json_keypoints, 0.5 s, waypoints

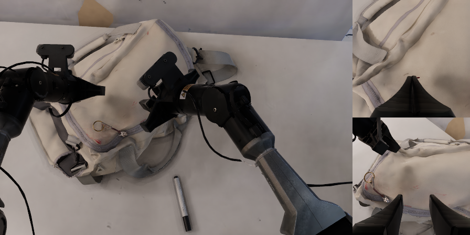R 423 77 225, 33 63 -70, 84 -53 -8, 36. L 460 247 167, 44 -17 -88, -7 -98 16, 0. Camera 84 -1 895, 41 3 -91, 8 -100 0
{"right": {"points": [383.2, 1.2, 309.4, 399.3, 91.9, 227.4, 446.9, 61.9, 223.0]}, "left": {"points": [407.7, 267.6, 273.0, 459.8, 236.9, 168.8, 461.1, 256.6, 165.6]}}

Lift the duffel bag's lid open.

{"right": {"points": [367.5, 40.1, 300.5, 351.9, 130.7, 216.4, 416.6, 114.2, 213.2]}, "left": {"points": [427.9, 286.4, 256.6, 481.6, 257.3, 152.9, 482.0, 277.0, 149.5]}}
